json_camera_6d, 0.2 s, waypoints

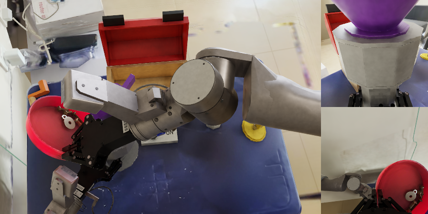R -153 77 609, -83 39 41, -13 -84 53, 3. L -122 100 883, 52 -71 47, 85 49 -20, 54. Camera 988, 0 -36 -93
{"right": {"position": [-0.153, 0.077, 0.609], "rotation": [-0.545, -0.388, -0.743, -0.128, -0.837, 0.532], "gripper": 0.003}, "left": {"position": [-0.122, 0.100, 0.883], "rotation": [0.089, -0.499, -0.862, 0.849, 0.491, -0.197], "gripper": 0.054}}

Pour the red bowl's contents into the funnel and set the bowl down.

{"right": {"position": [-0.144, 0.070, 0.608], "rotation": [-0.455, -0.474, -0.754, -0.153, -0.792, 0.591], "gripper": 0.000}, "left": {"position": [-0.122, 0.100, 0.883], "rotation": [0.088, -0.498, -0.863, 0.849, 0.491, -0.197], "gripper": 0.038}}
